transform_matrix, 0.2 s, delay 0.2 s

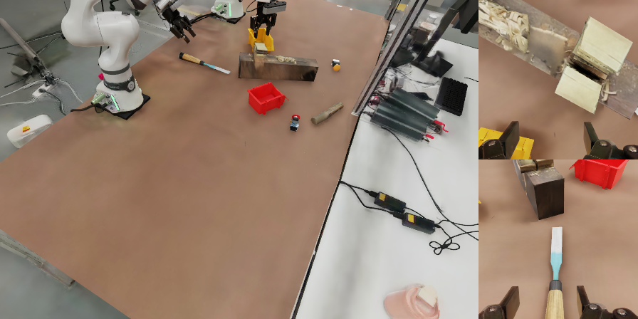R 65 -77 140, 71 8 -70, 11 -99 0, 62. L 390 84 181, 5 -7 -100, -53 -85 3, 68. Camera 848 -1162 870, -23 56 -80, 89 45 6
right matrix: 0.694 0.112 0.712 0.065 0.081 -0.994 0.077 -0.077 0.716 0.004 -0.698 0.140; gripper: 0.062
left matrix: 0.845 -0.533 0.051 0.390 -0.529 -0.846 -0.070 0.084 0.080 0.032 -0.996 0.181; gripper: 0.068

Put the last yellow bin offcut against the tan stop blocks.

right matrix: 0.691 0.112 0.714 0.065 0.084 -0.994 0.074 -0.079 0.718 0.009 -0.696 0.135
left matrix: 0.966 -0.248 0.077 0.376 -0.245 -0.968 -0.048 0.126 0.087 0.027 -0.996 0.165
